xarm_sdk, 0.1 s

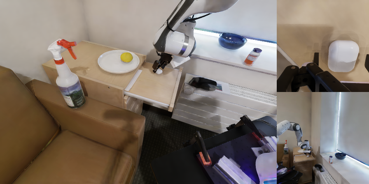R 682 29 6, 29 12 -95, -34 94 1, 74. Camera 57 420 501, 66 -28 -70, -34 -94 5
arm.set_servo_cartesian([682.1, 29.5, 6.1, 179.3, 18.0, -160.4])
arm.set_gripper_position(706)

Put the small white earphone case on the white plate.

arm.set_servo_cartesian([684.5, 31.1, 5.0, 179.8, 17.9, -159.8])
arm.set_gripper_position(704)
